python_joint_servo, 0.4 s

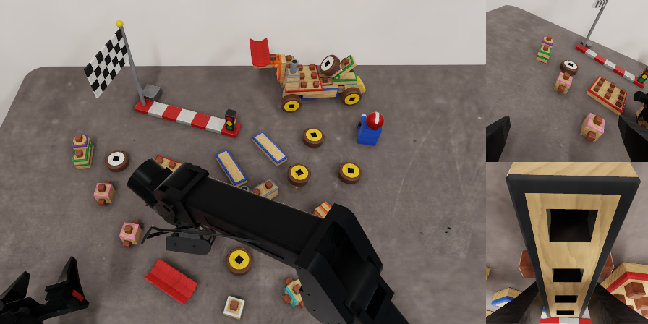R joints 52 140 119 -52 26 -123, 401 70 32, 49 -7 -87, 17 99 1, 31. L joints -1 1 4 -17 1 -23, 231 295 128, 96 -2 -27, 9 -93 37, 88. Camera 19 -5 714, 58 -3 -81, -4 -100 0
right.servo_j([0.904, 2.447, 2.083, -0.907, 0.461, -2.138])
right.gripper.move(0.031)
left.servo_j([-0.019, 0.020, 0.074, -0.298, 0.025, -0.401])
left.gripper.move(0.088)

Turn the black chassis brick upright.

right.servo_j([0.880, 2.279, 1.983, -0.876, 0.344, -2.033])
right.gripper.move(0.019)
left.servo_j([0.269, 0.195, 0.116, -0.200, 0.572, -0.436])
left.gripper.move(0.074)
